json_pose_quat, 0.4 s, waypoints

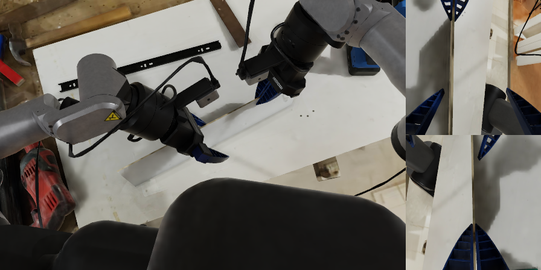R 375 -70 146, -40 25 -88, 79 58 -19, 3. L 263 26 155, -4 -68 -73, -70 -51 51, 102. Camera 122 24 868, 21 3 -98, 14 -99 0
{"right": {"position": [0.375, -0.070, 0.146], "rotation": [0.243, -0.458, -0.855, -0.018], "gripper": 0.003}, "left": {"position": [0.263, 0.026, 0.155], "rotation": [0.344, 0.861, -0.356, 0.121], "gripper": 0.102}}

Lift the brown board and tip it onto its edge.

{"right": {"position": [0.377, -0.071, 0.145], "rotation": [0.241, -0.459, -0.855, -0.017], "gripper": 0.000}}
